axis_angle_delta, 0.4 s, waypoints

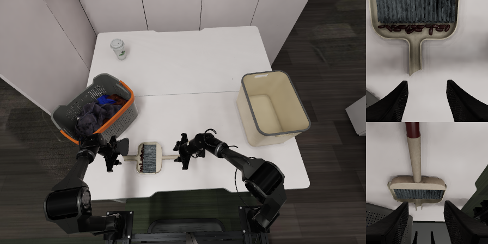R 276 34 127, 1 55 -84, -100 1 0, 46. L 280 306 115, 0 -14 -99, -100 1 -1, 50. Camera 10 5 1005, 45 -1 -89, -4 -100 -1

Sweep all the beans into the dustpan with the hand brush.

right position: -0.1 -0.2 0.0; rotation: -0.79 -0.24 0.56 0.7; gripper: 4.6
left position: -0.1 0.1 0.2; rotation: 0.35 -0.93 0.14 0.3; gripper: 5.0
